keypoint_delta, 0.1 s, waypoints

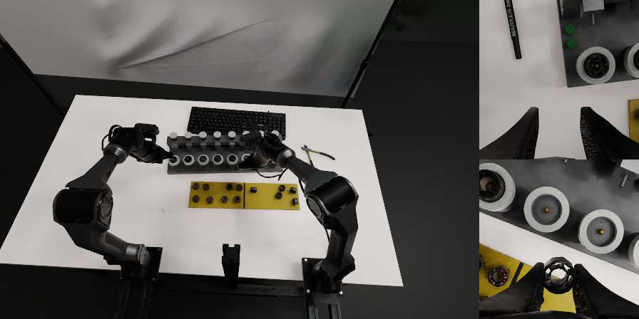R 80 873 489, -9 96 26, 93 -1 37, 24. L -291 844 489, 3 97 25, 100 0 -10, 33. Camera 983, 2 86 50, 100 -2 0

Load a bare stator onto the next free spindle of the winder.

R482501531510500499486501491 L500501499497499501506499500
